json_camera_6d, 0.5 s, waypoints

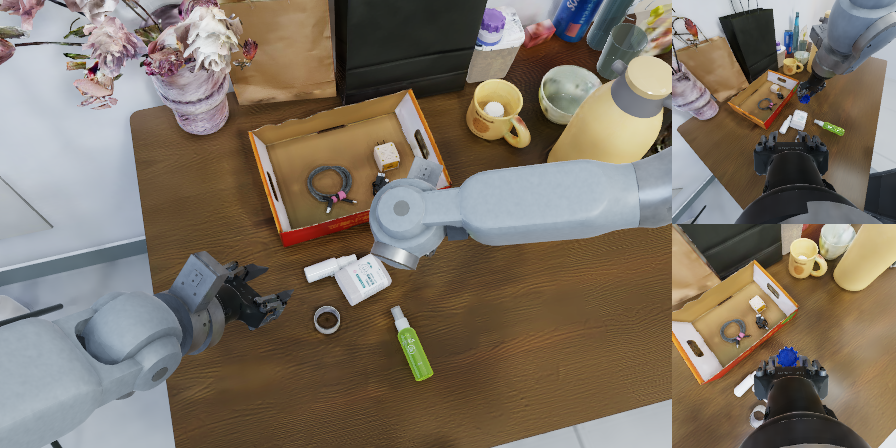R 118 28 1044, 12 13 98, 92 35 -16, 52. L -85 82 901, 42 -13 90, 75 60 -26, 49. Camera 1047, 0 -41 -91
{"right": {"position": [0.118, 0.028, 1.044], "rotation": [0.368, -0.927, 0.075, 0.922, 0.353, -0.157], "gripper": 0.052}, "left": {"position": [-0.085, 0.082, 0.901], "rotation": [0.507, -0.786, -0.352, 0.752, 0.604, -0.265], "gripper": 0.049}}

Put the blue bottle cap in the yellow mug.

{"right": {"position": [0.119, 0.023, 1.032], "rotation": [0.371, -0.926, 0.074, 0.921, 0.357, -0.156], "gripper": 0.045}, "left": {"position": [-0.085, 0.082, 0.901], "rotation": [0.508, -0.786, -0.353, 0.752, 0.604, -0.264], "gripper": 0.050}}
